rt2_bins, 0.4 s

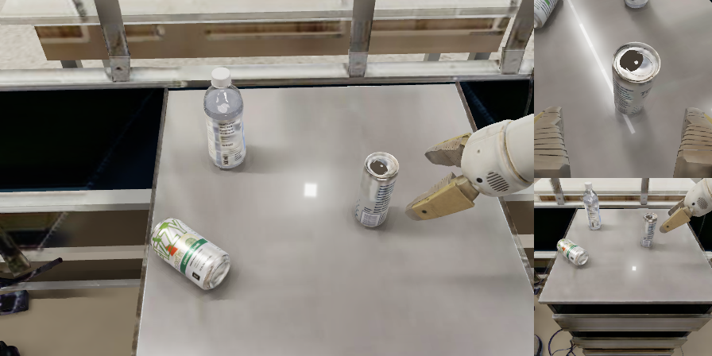R 615 -163 136, 33 60 -73, 89 -45 3, 100. Camera 122 90 771, 63 -4 -78, -6 -100 0

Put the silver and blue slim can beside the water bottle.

0 135 130 126 135 128 127 108
